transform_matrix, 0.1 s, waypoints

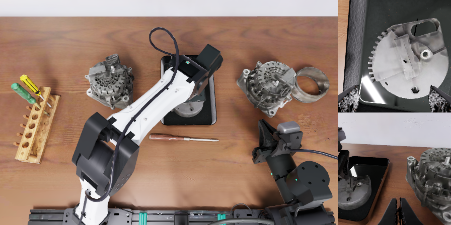R 247 -201 196, 95 20 -22, 21 -98 0, 0. L 372 0 101, 27 7 -96, 14 -99 -3, 68. Camera 64 32 797, 34 1 -94, 1 -100 -1
right matrix: 0.215 0.206 0.955 0.247 0.042 -0.979 0.201 -0.201 0.976 -0.004 -0.219 0.196; gripper: 0.000
left matrix: 0.953 0.144 0.268 0.372 0.129 -0.989 0.072 0.000 0.276 -0.034 -0.961 0.101; gripper: 0.068

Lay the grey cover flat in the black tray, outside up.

right matrix: 0.214 0.205 0.955 0.247 0.041 -0.979 0.200 -0.201 0.976 -0.004 -0.218 0.195
left matrix: 0.938 0.139 0.316 0.359 0.137 -0.990 0.028 -0.004 0.317 0.018 -0.948 0.152
